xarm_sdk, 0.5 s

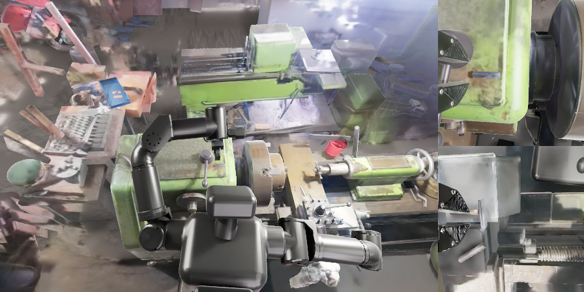R 194 -410 -304, 28 4 -96, 95 14 28, 14. L 455 57 98, 1 -1 -100, -99 -17 0, 28. Camera -200 23 1154, 56 2 -83, 7 -100 2
right.set_servo_cartesian([193.9, -410.4, -304.3, 163.8, 0.1, 98.2])
right.set_gripper_position(114)
left.set_servo_cartesian([454.9, 56.7, 98.2, -179.7, -0.7, -80.2])
left.set_gripper_position(234)

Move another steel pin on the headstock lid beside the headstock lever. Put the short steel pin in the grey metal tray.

right.set_servo_cartesian([200.1, -404.0, -284.6, 165.9, 4.1, 104.8])
right.set_gripper_position(152)
left.set_servo_cartesian([479.5, 126.9, 107.6, -179.3, -0.2, -75.9])
left.set_gripper_position(246)
